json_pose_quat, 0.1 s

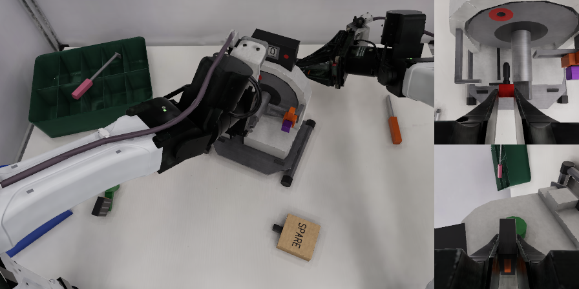R 490 -123 180, 40 88 -26, -10 -24 -97, 16. L 365 2 197, 76 -34 -55, -42 -91 -1, 15. Camera -3 6 703, 50 7 -86, 4 -100 -5
{"right": {"position": [0.490, -0.123, 0.180], "rotation": [0.594, -0.776, 0.166, -0.129], "gripper": 0.016}, "left": {"position": [0.365, 0.002, 0.197], "rotation": [0.097, 0.861, -0.189, 0.462], "gripper": 0.015}}

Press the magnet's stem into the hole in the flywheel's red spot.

{"right": {"rotation": [0.593, -0.777, 0.166, -0.129], "gripper": 0.004}, "left": {"position": [0.389, -0.005, 0.220], "rotation": [0.106, 0.841, -0.178, 0.499], "gripper": 0.000}}
